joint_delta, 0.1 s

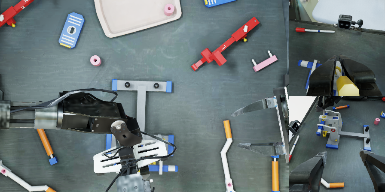R joints 7 -58 74 14 5 -13, -45 -209 185, -16 91 -39, 99 17 -1, 58. L joints -2 18 5 -51 61 99, -161 6 140, -69 -18 -70, -22 97 -3, 3. Camera 3 6 871, 3 -2 -100, 0 -100 2

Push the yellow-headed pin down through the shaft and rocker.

R500500500500500500501 L492499486525492477499
